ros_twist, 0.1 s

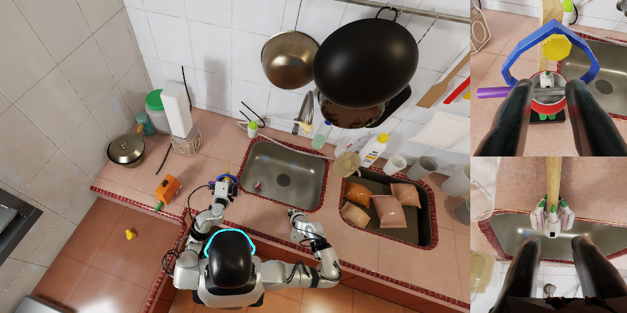R 265 -289 79, 56 -8 -82, 13 99 -1, 27. L 367 18 161, 91 -18 -37, -17 -98 5, 28. Camera -105 -2 1131, 54 -2 -84, -1 -100 2

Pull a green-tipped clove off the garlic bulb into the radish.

right_twist: {linear: {x: 0.026, y: -0.007, z: -0.032}, angular: {x: 0.01, y: 0.08, z: -0.04}}
right_gripper: {position: 0.026}
left_twist: {linear: {x: 0.000, y: 0.000, z: 0.000}, angular: {x: 0.00, y: 0.00, z: 0.00}}
left_gripper: {position: 0.027}
